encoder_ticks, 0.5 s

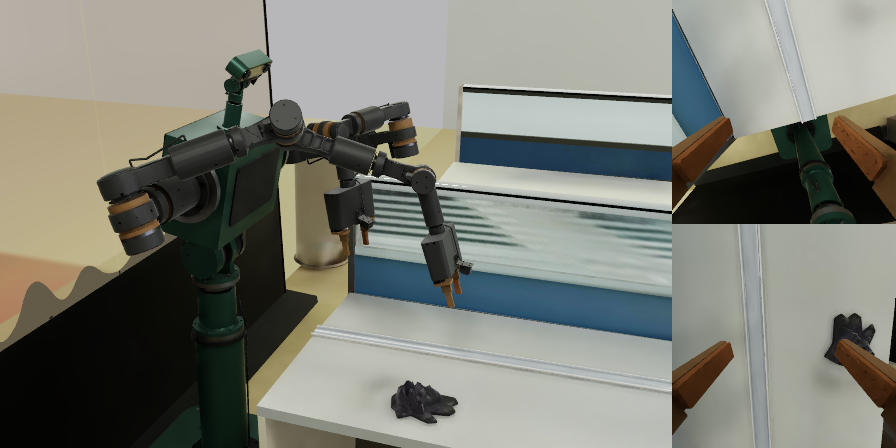R joints 32 122 68 40 25 57 15, 642 -71 183, 31 -5 -95, 1 -100 5, 72. L joints -28 99 -4 -97 -97 90 -91, 375 32 229, 16 -3 -99, -28 -96 -1, 72. Base. Camera 951 -1670 939, -33 88 -34, 94 35 0
2407,3438,2823,2498,2333,2691,2217,72,1732,3178,2000,940,950,3076,1014,72,0,0,2048

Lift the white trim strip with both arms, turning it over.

2362,3439,2799,2435,2327,2712,2239,72,1748,3191,2017,944,962,3063,990,72,0,0,2048
